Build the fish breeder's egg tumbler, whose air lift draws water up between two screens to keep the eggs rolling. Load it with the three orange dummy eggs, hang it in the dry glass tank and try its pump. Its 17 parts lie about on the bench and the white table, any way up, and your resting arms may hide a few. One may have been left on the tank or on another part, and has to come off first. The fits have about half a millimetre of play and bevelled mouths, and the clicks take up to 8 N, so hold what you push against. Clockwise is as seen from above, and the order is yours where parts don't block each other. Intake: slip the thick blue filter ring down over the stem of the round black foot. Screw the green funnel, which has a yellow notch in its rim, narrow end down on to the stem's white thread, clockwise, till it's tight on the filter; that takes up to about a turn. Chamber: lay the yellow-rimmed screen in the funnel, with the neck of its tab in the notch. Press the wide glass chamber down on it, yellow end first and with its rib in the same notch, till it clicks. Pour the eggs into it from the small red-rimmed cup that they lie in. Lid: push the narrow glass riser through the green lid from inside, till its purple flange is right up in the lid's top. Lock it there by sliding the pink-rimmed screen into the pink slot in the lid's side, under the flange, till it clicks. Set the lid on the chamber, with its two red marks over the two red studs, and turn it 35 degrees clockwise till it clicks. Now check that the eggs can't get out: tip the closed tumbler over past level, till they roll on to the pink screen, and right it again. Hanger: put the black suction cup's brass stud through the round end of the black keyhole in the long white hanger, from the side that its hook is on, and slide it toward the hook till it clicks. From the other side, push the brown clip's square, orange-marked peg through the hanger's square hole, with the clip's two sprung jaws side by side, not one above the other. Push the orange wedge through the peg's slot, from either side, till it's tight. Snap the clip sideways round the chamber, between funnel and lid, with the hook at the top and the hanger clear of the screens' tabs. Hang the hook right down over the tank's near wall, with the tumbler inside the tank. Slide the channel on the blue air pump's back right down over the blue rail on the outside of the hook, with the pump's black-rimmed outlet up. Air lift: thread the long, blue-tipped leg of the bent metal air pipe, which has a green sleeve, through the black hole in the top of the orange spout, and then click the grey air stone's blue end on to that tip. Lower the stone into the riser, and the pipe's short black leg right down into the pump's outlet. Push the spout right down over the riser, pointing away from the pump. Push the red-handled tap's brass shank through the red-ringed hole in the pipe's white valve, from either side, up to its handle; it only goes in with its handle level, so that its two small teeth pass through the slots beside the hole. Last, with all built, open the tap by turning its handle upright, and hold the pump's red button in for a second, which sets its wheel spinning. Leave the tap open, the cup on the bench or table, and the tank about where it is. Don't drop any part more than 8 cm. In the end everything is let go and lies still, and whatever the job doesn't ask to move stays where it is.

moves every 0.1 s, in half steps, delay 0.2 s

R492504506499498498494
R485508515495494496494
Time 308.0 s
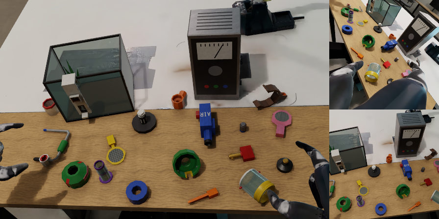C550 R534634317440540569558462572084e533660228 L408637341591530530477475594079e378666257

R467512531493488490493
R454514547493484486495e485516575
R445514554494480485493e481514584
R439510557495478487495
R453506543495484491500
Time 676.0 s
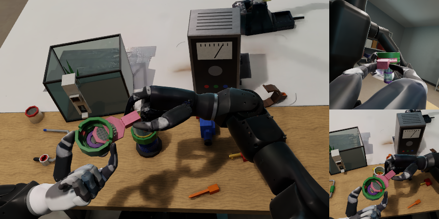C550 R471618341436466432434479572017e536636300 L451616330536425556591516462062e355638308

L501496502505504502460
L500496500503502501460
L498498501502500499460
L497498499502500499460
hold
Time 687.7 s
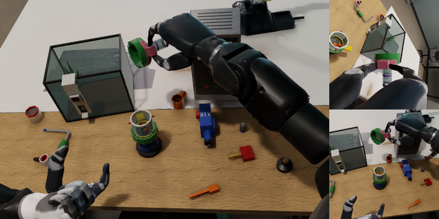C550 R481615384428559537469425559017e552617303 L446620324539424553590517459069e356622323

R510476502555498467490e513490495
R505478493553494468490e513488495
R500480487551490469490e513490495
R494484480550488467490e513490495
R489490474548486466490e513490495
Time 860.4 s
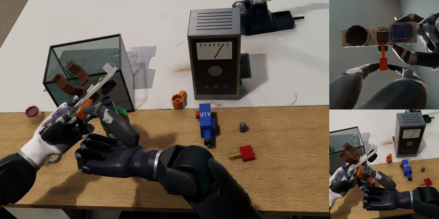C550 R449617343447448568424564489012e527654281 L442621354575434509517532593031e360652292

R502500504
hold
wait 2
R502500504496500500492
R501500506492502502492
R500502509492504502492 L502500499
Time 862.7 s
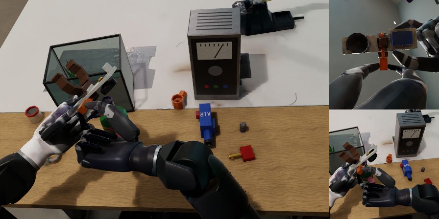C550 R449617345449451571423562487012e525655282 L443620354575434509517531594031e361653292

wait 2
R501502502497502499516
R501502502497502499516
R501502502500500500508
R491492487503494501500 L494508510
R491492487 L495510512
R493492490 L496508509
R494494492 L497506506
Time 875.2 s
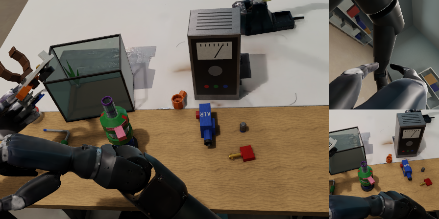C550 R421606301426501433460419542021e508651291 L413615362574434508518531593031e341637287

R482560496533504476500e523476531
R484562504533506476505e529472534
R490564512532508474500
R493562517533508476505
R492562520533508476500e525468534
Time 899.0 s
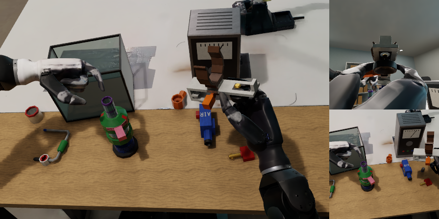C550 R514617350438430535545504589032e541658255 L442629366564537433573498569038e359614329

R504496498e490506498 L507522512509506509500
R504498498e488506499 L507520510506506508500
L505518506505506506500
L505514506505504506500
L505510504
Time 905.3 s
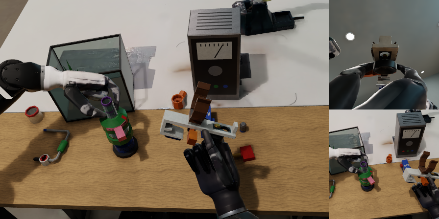C550 R501628337488406532495533594032e519665242 L448642366553550432579500562023e368620332

R474522493492482536490
R477522494492482536490
R476524497492482536490
R475522500491482534490
R473522501491482534490
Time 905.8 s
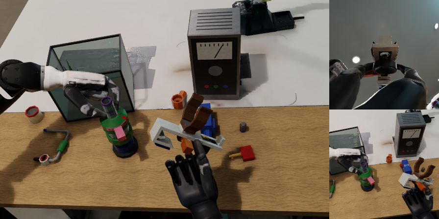C550 R496634336511408538470534589032e512666240 L448642366553550432579500562023e368620332

R476520501494482535490
R475522504494482535490
R476520506494482535490
R475520509492480536490e499500512
R476520510494482535490e508500516
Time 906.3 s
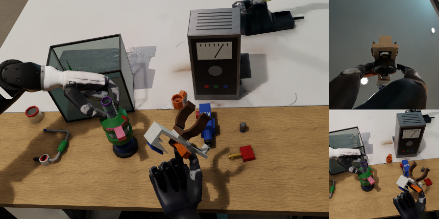C550 R490639336531418548447527581032e506666240 L448642366553550432579500562023e368620332

R475518513493482531490
R477516517493482531490
R475514518494480532490
R476512519495482530490e516500535
R483506516497488520490e528500535
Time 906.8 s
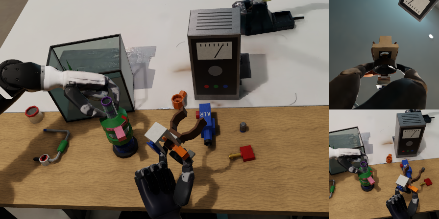C550 R485645339546434559429513570032e505667243 L448642366553550432579500562023e368620332

R484504517499490512490
R492506515499492512490
R490504515499492512490e517498527
R489502513499490512490e520498530
R490500512501492506490
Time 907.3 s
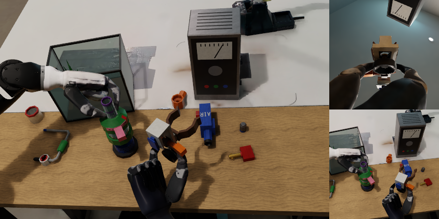C550 R482647342552444564423502564032e507666248 L448642366553550432579500562023e368620332

R494502510499494507490
R492502511498494510490
R493500508500496504490e516498521
R493498504e516498518
R496496505
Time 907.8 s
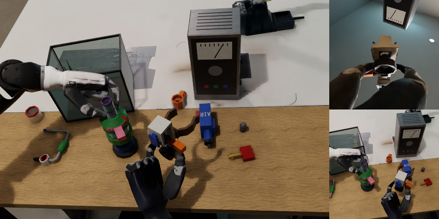C550 R481648344553448567421498561032e509666251 L448642366553550432579500562023e368620332

R501500502
hold
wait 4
L500492500
L500486500
L503468505
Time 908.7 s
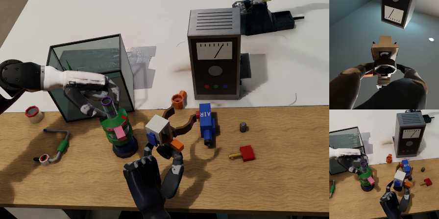C550 R480647344552448567420498560032e510666253 L448642366553550432579500562023e368619332

L506450508
L526436523
L543428538503502494490
L560434545503502494490
L570444542503504494490
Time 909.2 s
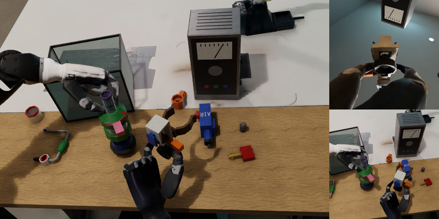C550 R480647344552448567420498560032e510666253 L450636370552551431578504562022e372615335

L567452533503504494490
L570454526503504496490
L575458522503504496490
L573458518504504495490
L576462507504504495490
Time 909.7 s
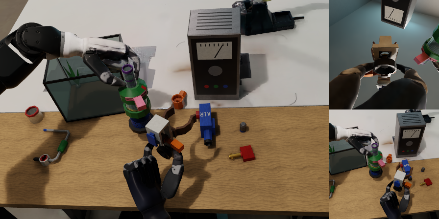C550 R480647344552448567420498560032e510666253 L464629378552550430579504561022e388610342

L581464500503504496490
L577468496502504495490
L578472486503504494490
L577476480
L568480475
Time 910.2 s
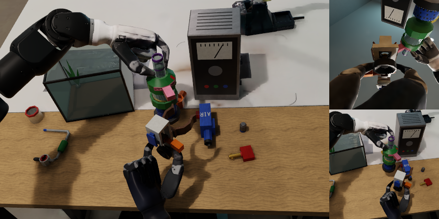C550 R480647344552448567420498560032e510666253 L480626378550550430580503560022e402606345

L556482468
L541484467
L532488470500504496490
L525492475
L518492486
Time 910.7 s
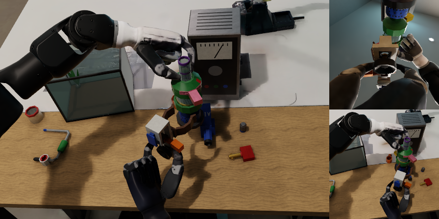C550 R480647344552448567420498560032e510666253 L492625371550550429581503558022e407607344

L510488485
L505490484
L502490483
L499492489
L498490492
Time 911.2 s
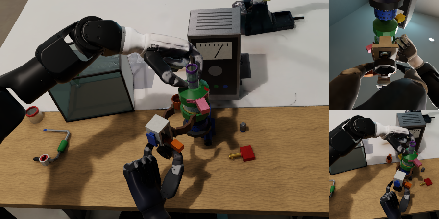C550 R480647344552448567420498560032e510666253 L494625366549549428582503557022e407609344

L496488493
L494488492
L496488497
L499488503
L502486504
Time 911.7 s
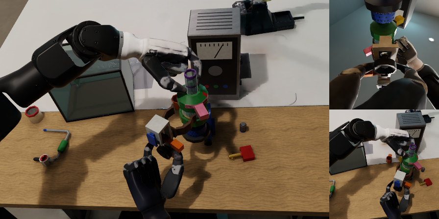C550 R480647344552448567420498560032e510666253 L493626364549550428582503557022e405610344

L502486504
L502486504
L502486504
L501488502
L503492501
L502494499
L502496499
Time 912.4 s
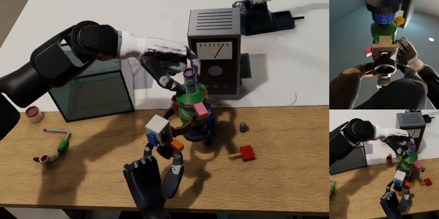C550 R480647344552448567420498560032e510666253 L493625364550549428581502558022e404610344

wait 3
L497498499
L494498497502498499490
L488498495
L486504494500496500490
L486510494
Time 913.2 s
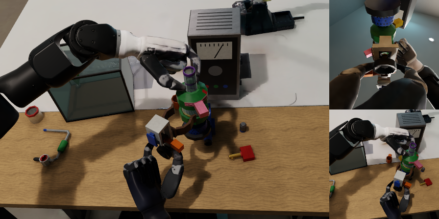C550 R480647344552448567420498560032e510666253 L493623363550550429581500558022e403610344

L486508491
L488508490
L491506491
L491508491
L493506490
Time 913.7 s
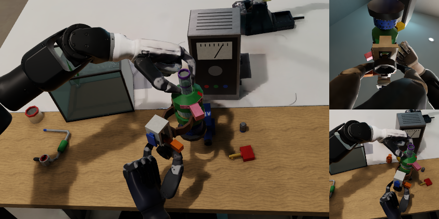C550 R480647344552448568420498560032e510666253 L491623362552550430580500560022e400611343

L494508492
L496508493
L497508495
L497508495
L497508495
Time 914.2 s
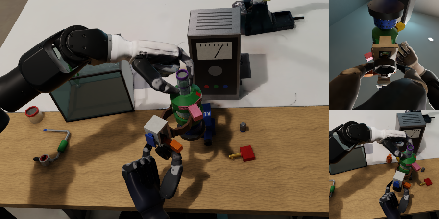C550 R480647344552448568420498559032e510666253 L490623361553550431580499560022e398612343

L497506495
L498506496
L500504496
L500504496
L500502496
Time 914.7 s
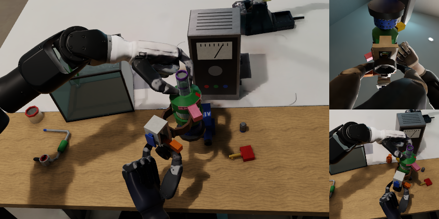C550 R480647344552448568420498560032e510666253 L490623361553549431580499560022e398612343

L501502497
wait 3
L499502503
L500504504496498502490
R496500500 L502504508496496500490
L503502510496494500490
L498500505
L496498500
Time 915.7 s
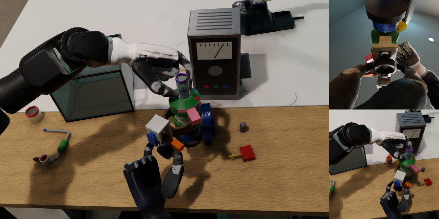C550 R480647344552448567420498560032e510666253 L489625361552548429580503560022e398612343

L495496498
L495494498e486488503
L497494499e490486503
L498494501
L503492501
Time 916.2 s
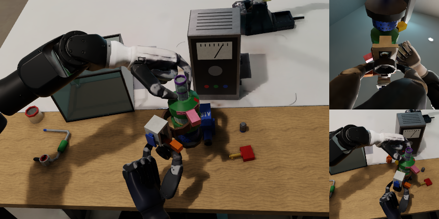C550 R480647344552448568420498560032e510666253 L488626360553546429579504562022e397613343

L503492501
L503492501
L503492501
L503494501
L501494502
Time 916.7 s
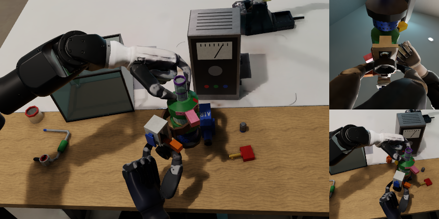C550 R480647344552447568420498560032e510666253 L488625360553547429579504561022e396612343

L501496502
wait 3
L498498496
L495498496
L492500489
Re516498510 L488502486
Re520498512 L486504482
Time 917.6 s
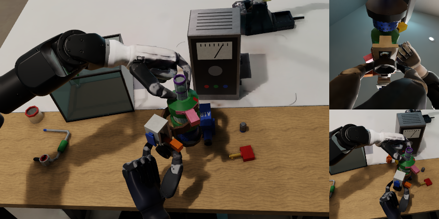C550 R480647344552447567420497560032e511666254 L488624359553548430579502561022e395611343

L487508484
L490508489e480490501
L490510489e480488501
R500500500 L488508495
Re516496514 L494502497
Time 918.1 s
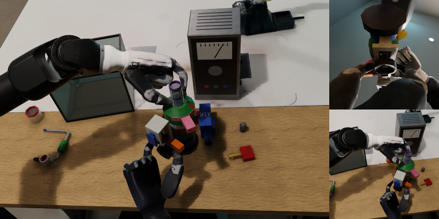C550 R481647344552448567420498560032e513665255 L486625355552547429580503560022e392611343

Re516496514 L496504497500500500490
R500498500 L496504497
L496506497e495488503
L497506499e495490503
L499506498
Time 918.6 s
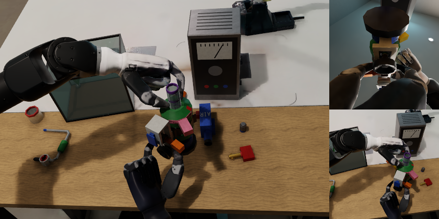C550 R480647344552448568420498560032e514665257 L485624354553546429579502561022e390610343

L499504498
L499504498
L500504500
L500504500
L498504501
